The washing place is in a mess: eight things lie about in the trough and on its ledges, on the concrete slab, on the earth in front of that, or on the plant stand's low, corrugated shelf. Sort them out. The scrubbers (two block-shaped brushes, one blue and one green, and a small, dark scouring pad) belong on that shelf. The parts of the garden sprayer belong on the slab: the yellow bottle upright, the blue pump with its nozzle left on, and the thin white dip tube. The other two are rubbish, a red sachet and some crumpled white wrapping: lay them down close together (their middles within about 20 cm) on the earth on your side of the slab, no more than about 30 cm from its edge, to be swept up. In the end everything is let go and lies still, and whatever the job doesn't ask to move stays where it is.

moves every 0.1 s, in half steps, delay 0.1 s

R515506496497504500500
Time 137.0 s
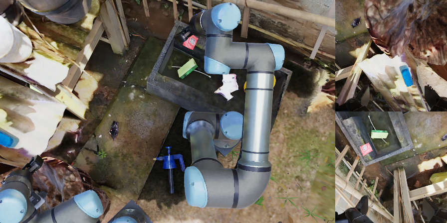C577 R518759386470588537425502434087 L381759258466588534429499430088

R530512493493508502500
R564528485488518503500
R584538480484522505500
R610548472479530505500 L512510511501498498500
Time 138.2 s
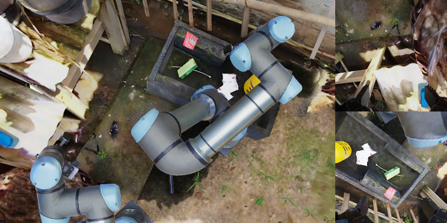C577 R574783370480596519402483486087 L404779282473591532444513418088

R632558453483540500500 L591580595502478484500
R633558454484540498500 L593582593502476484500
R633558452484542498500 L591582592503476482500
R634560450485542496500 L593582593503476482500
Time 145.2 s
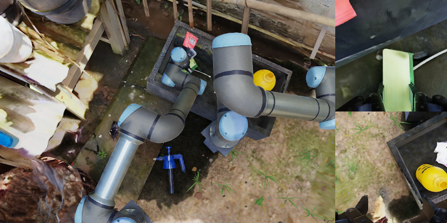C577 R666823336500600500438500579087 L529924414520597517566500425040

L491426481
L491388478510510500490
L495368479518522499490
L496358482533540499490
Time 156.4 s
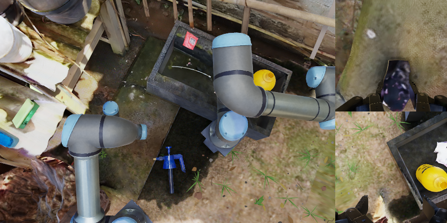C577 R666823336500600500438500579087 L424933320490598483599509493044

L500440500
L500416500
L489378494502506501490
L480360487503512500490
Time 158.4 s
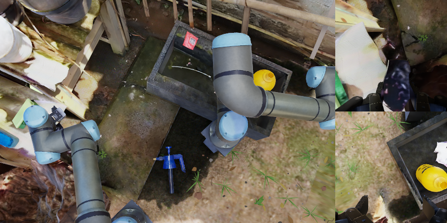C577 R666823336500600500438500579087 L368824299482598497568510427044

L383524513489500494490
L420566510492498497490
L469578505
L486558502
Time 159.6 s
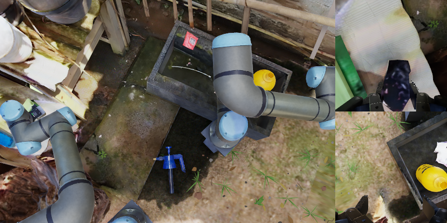C577 R666823336500600500438500579087 L352838301484598491568504427044

L500500500500500500520
L499500502500500500513
hold
hold
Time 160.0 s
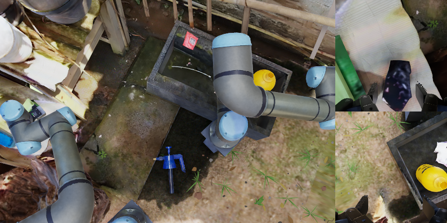C577 R666823336500600500438500579087 L352838301485598491568504427064

hold
hold
R494510511500496500500 L502482501
R489520522499492502500 L503464502
R474542548500484503500 L507420500
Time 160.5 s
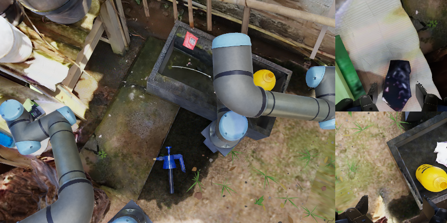C577 R665824338500600500436500577087 L352835301485598490568503427064

R464558565499480504500 L511392498503502500500
R452578589501474506495 L539374471
R447588598501470506495 L564380448501500498500
R444594606502468504491 L579404427
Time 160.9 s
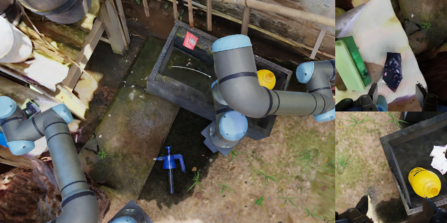C577 R658837353497600500425498567082 L358815296485599491568504427064

R444592606502468504495 L576428424
R443592607502468507490 L556460437
R443592604502468507495 L539476454500500503500
R449586596504470505492 L518494479
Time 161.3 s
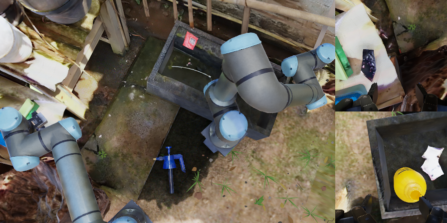C577 R647854372494600501413494550072 L369805285485599491568504427064

R454576585502474504500 L510498490
R468554561502482504500
R476536542500488503500
R490516520
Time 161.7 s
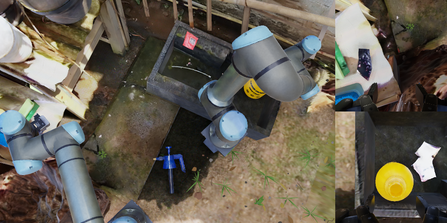C577 R641865384491600501408492538070 L370805284485598491568504427064

R496508509
hold
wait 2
R501514498
R501528498
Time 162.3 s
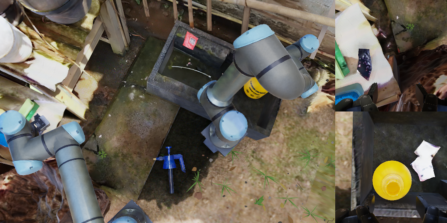C577 R640866386491600501407492537070 L370805284484598491568504427064

R497560498
R494582498
R492586497
R493574500
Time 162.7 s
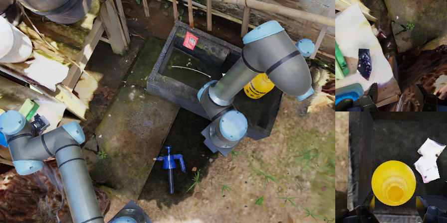C577 R640879385491600501407492537070 L370805284484598491568504427064

R493548500
R494534501
R497514500502500501460
R497506500502500501460
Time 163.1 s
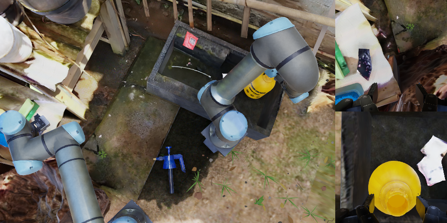C577 R639886385491600501407491537069 L370805284484598491568504427064

R498498499500500500460
R498498499500500500460
R500498500500500500463
R500498500500500500463
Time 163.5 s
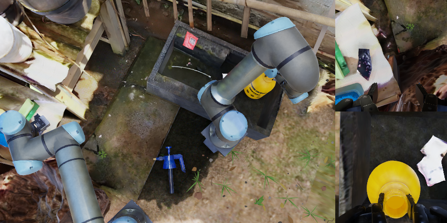C577 R639886385491600501408491537037 L370805284484598491568504427064

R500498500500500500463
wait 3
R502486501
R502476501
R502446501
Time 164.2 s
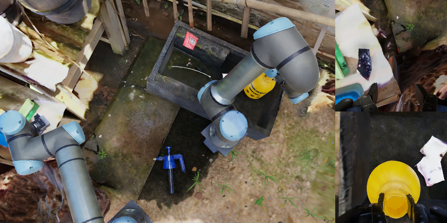C577 R639884385491600501408491537037 L370805284484598491568504427064

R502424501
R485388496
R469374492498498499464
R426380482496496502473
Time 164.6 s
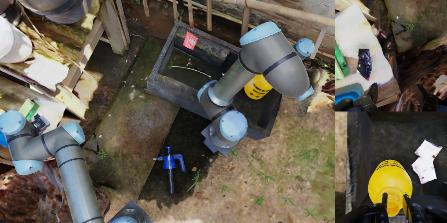C577 R636866385491600501407491537011 L370805284484598491568504427064

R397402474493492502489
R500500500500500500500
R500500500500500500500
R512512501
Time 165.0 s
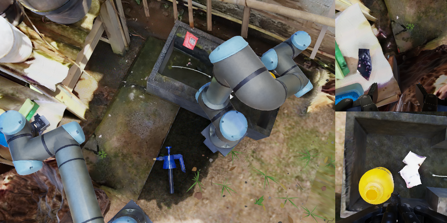C577 R632860383490599500407491536000 L370805284484598491568504427064

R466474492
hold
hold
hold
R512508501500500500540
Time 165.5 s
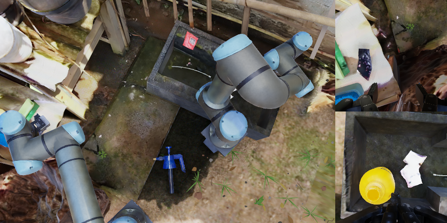C577 R627856382489599499407490535000 L370805284484598491568504427064

R524516501501500498540
R538526503501500498540
R540530503501500498540
R540536503503500500540
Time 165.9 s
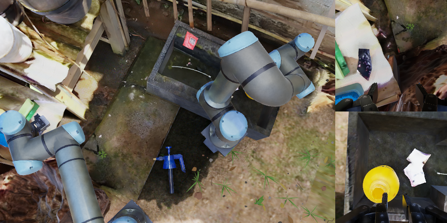C577 R633860383490600500407491535040 L370805284484598491568504427064

R539538501503500500529
R533542502503500500517
R528546503
R516550502
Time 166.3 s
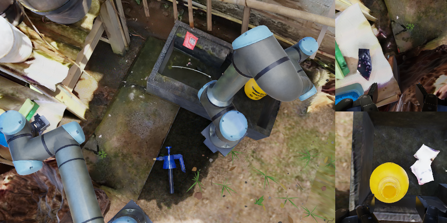C577 R639868383491600501407491535070 L370805284484598491568504427064

R510552503
R502552501
R497554500
R493554500
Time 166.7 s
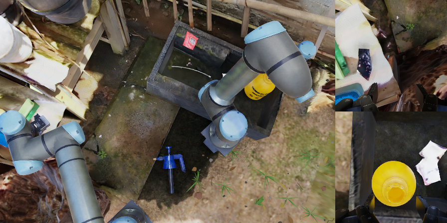C577 R641877383491600501407491535070 L370805284484598491568504427064

R492554501
R492542501
R494532501
R496514499500500500460
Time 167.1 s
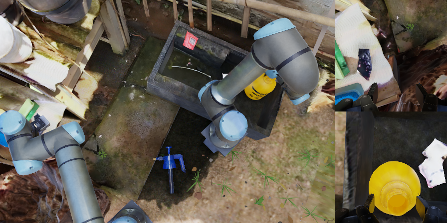C577 R640885383491600501407491535070 L370805284484598491568504427064

R496506499500500500460
R497500500500500500460
R499498502500500500460
R499498502500500500463
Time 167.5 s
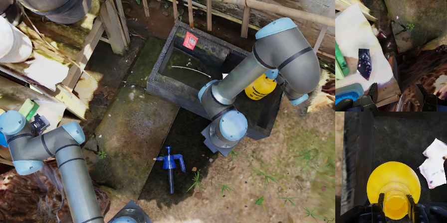C577 R640886383491600501407491535037 L370805284484598491568504427064

R499496502500500500463
R499496502500500500463
hold
hold
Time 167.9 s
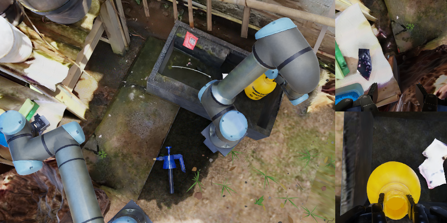C577 R639886383491600501407491535037 L370805284484598491568504427064

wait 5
R500494500
R500486500
R502478501
R502474501
R500470500
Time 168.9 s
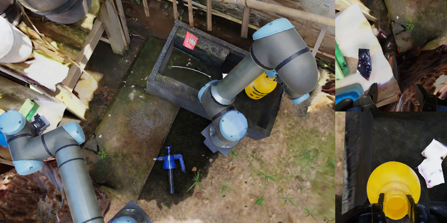C577 R640882383491600501407491535037 L370805284484598491568504427064

R500468500
R500478500
R500490500
hold
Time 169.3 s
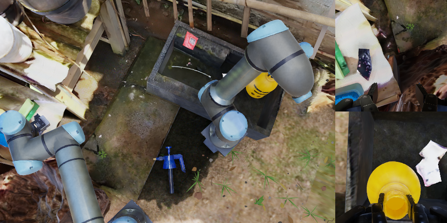C577 R640878384491600501407491535037 L370805284484598491568504427064

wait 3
R498490499
R500478500
R492446497
R485422496
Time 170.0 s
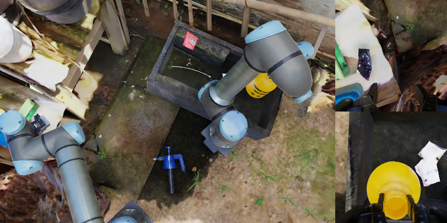C577 R639874383490600501407491535037 L370805284484598491568504427064

R447402488497496500490
R411402479496494502490
R379410472495492504490
R369422468495494504490
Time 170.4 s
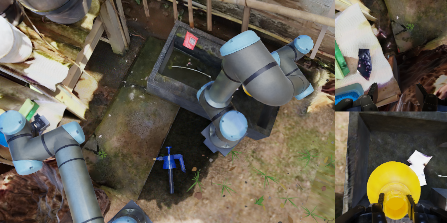C577 R625856380489599499406490532037 L370805284484598491568504427064

R362432468493494502490
R361434466493492502490
R359438468493492502490
R358442470495492504490
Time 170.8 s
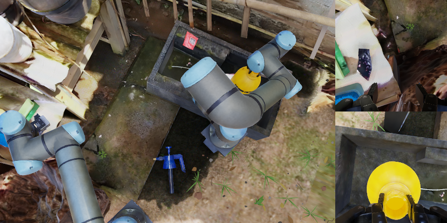C577 R599844374487599494405490528037 L370805284484598491568504427064

R357446468495494504490
R357450468495492504490
R355454467493492502490
R357458468493492502490
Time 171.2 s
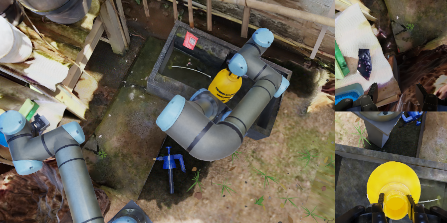C577 R573835368486598489404489524037 L370805284484598491568504427064

R357462468495494504490
R357468468496494502490
R357474468496492502490
R358480470494492501490
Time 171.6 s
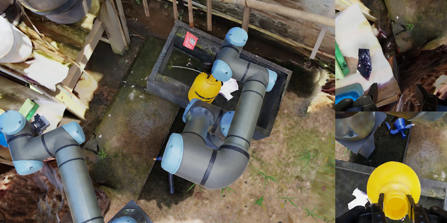C577 R546829362485598486403488520037 L370805284484598491568504427064

R357488471493492502490
R357496474494494501490
R355506477497494500490
R354514482497494500490
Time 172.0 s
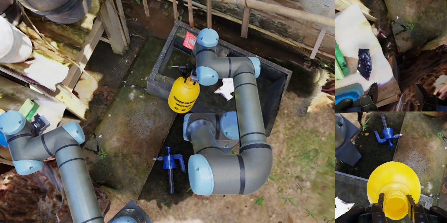C577 R520827357485597482402488516037 L370805284484598491568504427064

R352526488497492500490
R353532490500492500490
R354546499502494497490
R355554504504494498490
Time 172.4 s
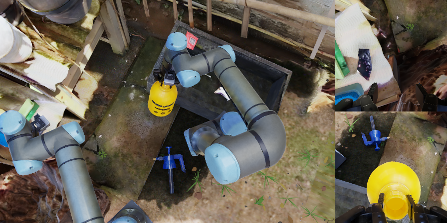C577 R493833355486597481401488512037 L370805284484598491568504427064

R360568518505494496490
R365574524508492496490
R372586535510494493490
R379592539512494491490
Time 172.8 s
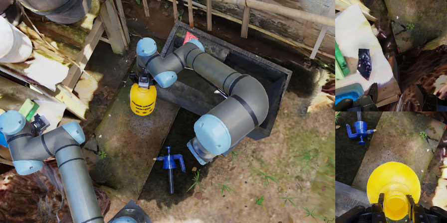C577 R468846359490598485401491507037 L370805284484598491568504427064

R389604545512494491490
R397612545512494491490
R429616535508496493490
R455614521505498496490
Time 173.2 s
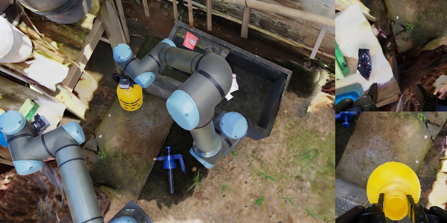C577 R449866366496600492400496503037 L370805284484598491568504427064

R484588508
R492564504
R500538503
R503532500
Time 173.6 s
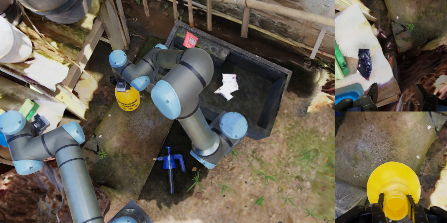C577 R447879368496600493400496503037 L370805284484598491568504427064

R503516500
R501508498
hold
hold
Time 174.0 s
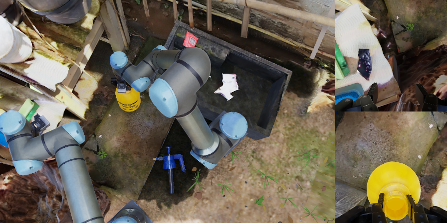C577 R447881367496600493400496503037 L370805284484598491568504427064

R502502501500500500530
R502502501500500500530
R500502500500500500530
R500502500500500500522
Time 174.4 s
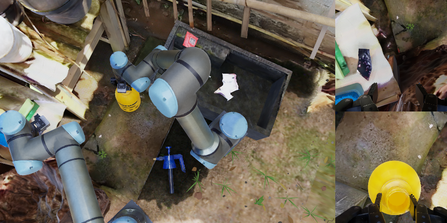C577 R447881367496600493400496503058 L370805284484598491568504427064

R500502500500500500509
hold
hold
R502486501
R502468501
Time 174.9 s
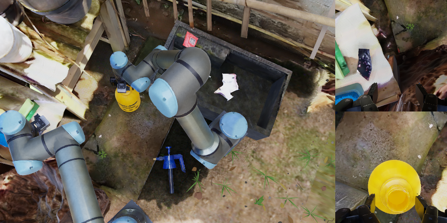C577 R447880367496600493400496503067 L370805284484598491568504427064

R503426500
R504398498
R524426451504498498500
R543476405508498496500
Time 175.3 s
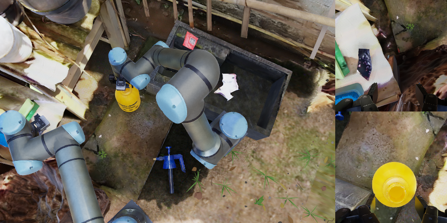C577 R449866366496600493400496502067 L370805284484598491568504427064

R556534370511496496500
R553552375511498496500
R555568376510496497500
R553570378510498497500
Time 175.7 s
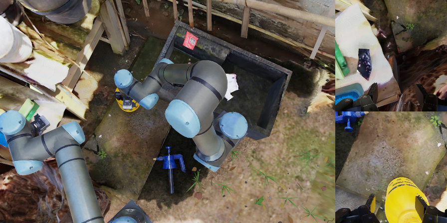C577 R459874342499600499400499500067 L370805284484598491568504427064

R555574376508496496500
R553574378509498494500
R555574379508496496494
R555576379510498497494
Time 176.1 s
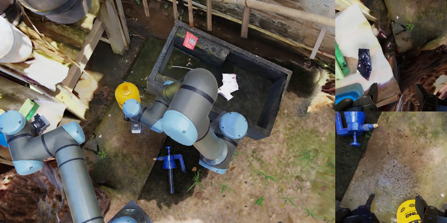C577 R469888319502600505400502498067 L370805284484598491568504427064

R558576378508496496492
R558574378508498496500
R561572381507496498500
R563572382507498500500
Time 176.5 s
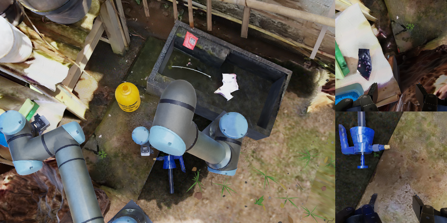C577 R479902297503599510400504497059 L370805284484598491568504427064

R566572384507496500500
R569570384507498500500
R573568388506496502500
R575566389505496504500
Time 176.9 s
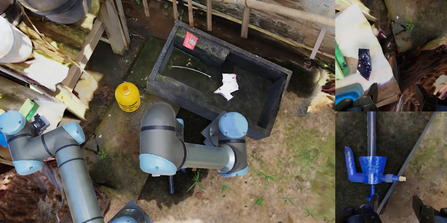C577 R492914275502599515400503495059 L370805284484598491568504427064

R569560400504496505500
R563556408
R547540433503498502500
R534530451
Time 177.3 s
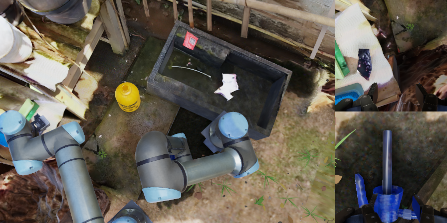C577 R504925258500599517400501493059 L370805284484598491568504427064

R514512478
R506506492
hold
hold
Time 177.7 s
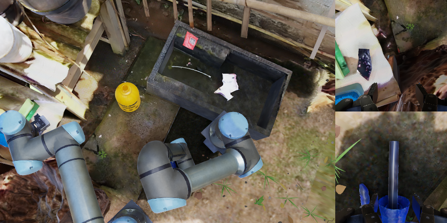C577 R505926256500598517400501492059 L370805284484598491568504427064

hold
R499514502
R500526503499498502500
R501558508
R500578513500496503500
R499584514
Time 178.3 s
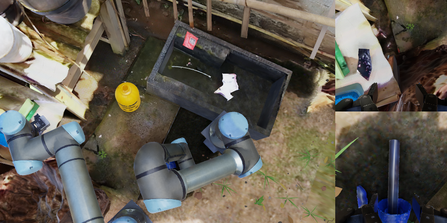C577 R506935257498599517400500491059 L370805284484598491568504427064

R499570514
R498546509
R501530506
R499512502500500500460
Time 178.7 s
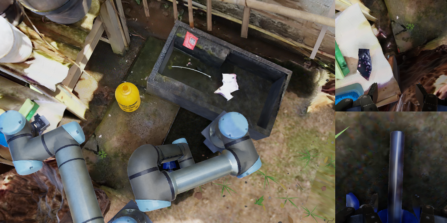C577 R505945259498598517400499490059 L370805284484598491568504427064

R499506502500500500460
R497500500500500500460
R500498500500500500460
R500498500500500500475
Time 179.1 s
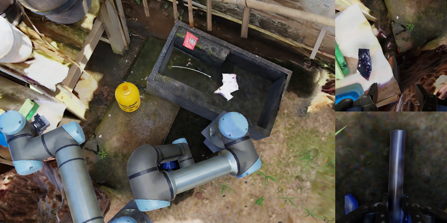C577 R505945259498598517400499490024 L370805284484598491568504427064

R500498500500500500476
R498500499500500500476
R498500499500500500476
R500488500
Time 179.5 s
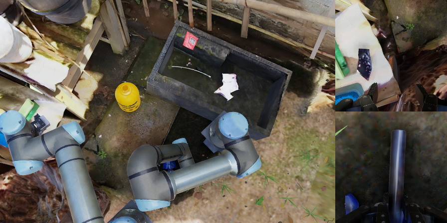C577 R506945259498598517400500490024 L370805284484598491568504427064

R498478499
R500446500
R498424499
R475394507501502498490
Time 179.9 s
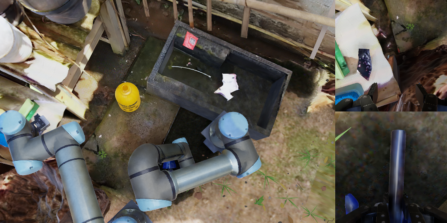C577 R506937259498598517400500490024 L370805284484598491568504427064

R450384513
R406402530502502497490
R382432542
R361458556501502498490
